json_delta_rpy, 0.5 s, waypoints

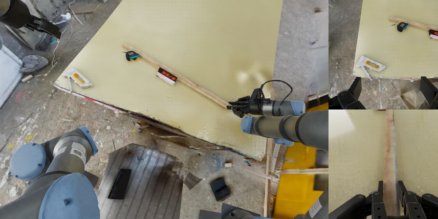R 554 -286 141, 18 73 -66, 96 -28 -5, 25. L 376 458 539, 45 -3 -89, -2 -100 2, 88. Camera -4 -11 1025, 43 5 -90, 28 -96 8

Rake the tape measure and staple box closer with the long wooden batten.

{"right": {"position": {"x": 15.1, "y": -4.2, "z": -3.5}, "rotation": {"roll": -0.3, "pitch": 0.0, "yaw": -5.7}, "grip": 0.00}}
